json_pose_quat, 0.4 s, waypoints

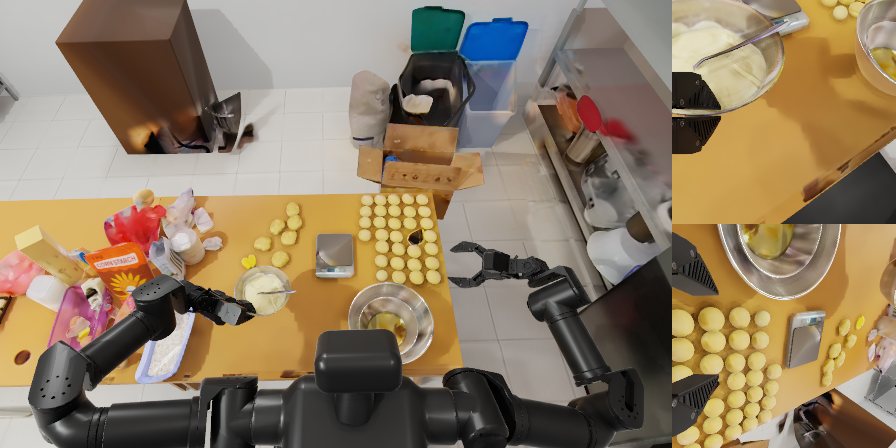R 451 -327 210, 37 64 -67, 92 -16 36, 80. L 327 296 166, 23 -38 -90, -82 42 -39, 6. Camera -104 22 1290, 55 1 -83, -2 -100 -2
{"right": {"position": [0.451, -0.327, 0.210], "rotation": [0.109, -0.653, -0.640, -0.391], "gripper": 0.080}, "left": {"position": [0.327, 0.296, 0.166], "rotation": [0.002, -0.486, 0.843, -0.228], "gripper": 0.006}}

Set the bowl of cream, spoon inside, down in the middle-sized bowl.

{"right": {"position": [0.451, -0.327, 0.211], "rotation": [0.109, -0.653, -0.641, -0.390], "gripper": 0.079}, "left": {"position": [0.305, 0.124, 0.188], "rotation": [-0.051, -0.325, 0.919, -0.217], "gripper": 0.000}}
